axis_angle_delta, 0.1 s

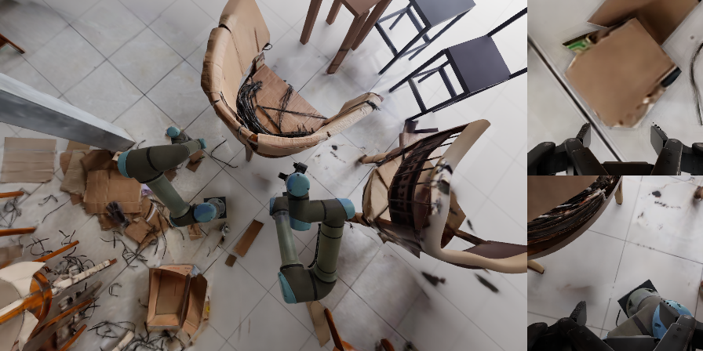R 150 -213 549, 9 -18 -98, -51 -85 11, 88. L 539 507 34, 0 0 -100, -11 99 0, 73. Camera 118 -27 1323, 9 -5 -99, -7 -100 4

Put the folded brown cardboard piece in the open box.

right position: -0.4 1.1 -0.4; rotation: 0.06 -0.09 0.99 5.0
left position: -0.5 -0.1 -2.1; rotation: 0.02 -0.12 0.99 0.5; gripper: 7.3
